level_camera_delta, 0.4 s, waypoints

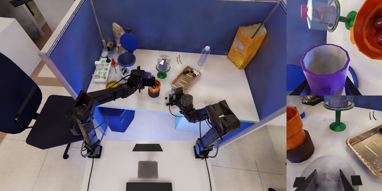R 186 851 528, -31 42 85, 94 0 34, 36. L -12 752 614, 30 46 84, -1 88 -47, 50. Camera 916, -1 85 52, 100 1 0

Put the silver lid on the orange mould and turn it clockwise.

R500500500500500500487 L494501501488500476487
